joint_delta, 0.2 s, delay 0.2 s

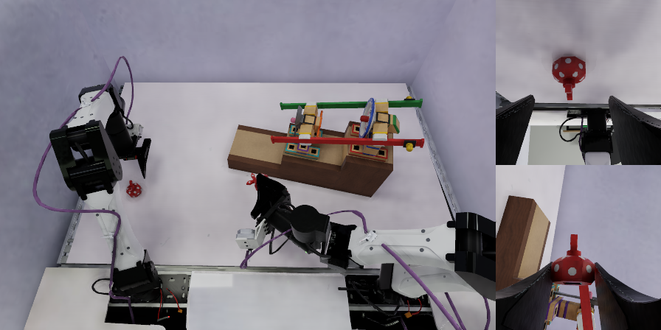R joints 71 77 27 38 23 -87, 219 17 180, 67 72 -18, 9 16 98, 42. L joints 15 129 106 -85 -2 10, 314 407 61, -30 -5 -95, 10 -99 2, 81. Camera -110 32 836, 51 2 -86, 1 -100 -2

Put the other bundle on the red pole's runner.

R500500500500500500458 L503508499498484503499
